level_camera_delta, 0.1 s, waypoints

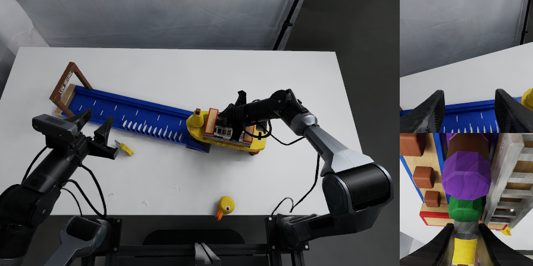R 87 703 338, -62 76 17, -21 5 -98, 20. L -221 502 241, 28 33 90, 94 8 -32, 46. Camera 851, 2 92 38, 100 -2 0

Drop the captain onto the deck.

R500499500502500499480 L500501499499500500499
